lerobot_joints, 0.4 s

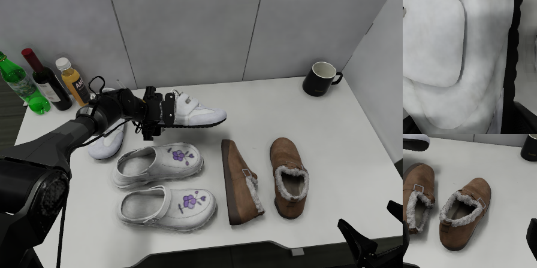R joints 8 0 -24 5 59 -7, 113 -275 245, 86 20 -47, 22 -98 -1, 101. L joints -17 114 -82 -20 30 99, 468 120 122, 43 -32 -84, -86 12 -49, 66. Camera 26 43 712, 53 -5 -84, -9 -100 0
{"right_j1.pos": 7.6, "right_j2.pos": 0.4, "right_j3.pos": -24.1, "right_j4.pos": 5.4, "right_j5.pos": 58.9, "right_j6.pos": -7.4, "right_grip.pos": 100, "left_j1.pos": -17.4, "left_j2.pos": 114.4, "left_j3.pos": -81.9, "left_j4.pos": -19.7, "left_j5.pos": 30.3, "left_j6.pos": 99.2, "left_grip.pos": 65}

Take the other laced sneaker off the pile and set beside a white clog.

{"right_j1.pos": 7.6, "right_j2.pos": 0.4, "right_j3.pos": -24.1, "right_j4.pos": 5.4, "right_j5.pos": 58.9, "right_j6.pos": -7.4, "right_grip.pos": 100, "left_j1.pos": -14.7, "left_j2.pos": 118.7, "left_j3.pos": -79.9, "left_j4.pos": -28.8, "left_j5.pos": 20.8, "left_j6.pos": 108.0, "left_grip.pos": 25}
